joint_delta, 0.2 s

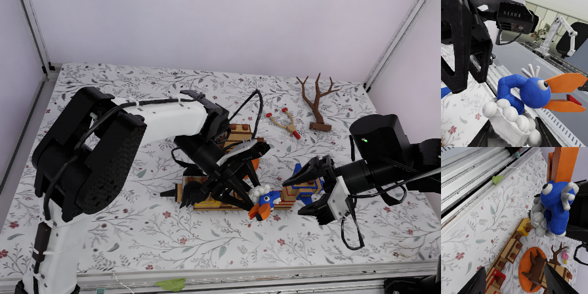R joints 56 80 58 -26 -24 -77, 164 -57 186, 4 74 -67, 63 50 59, 64. L joints -42 118 87 -70 78 84, 158 33 188, -68 -70 -21, -73 63 26, 43. Camera -122 206 699, 62 -18 -77, -10 -98 15

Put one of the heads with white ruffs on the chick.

R500500500500500500501 L499384437625425276487
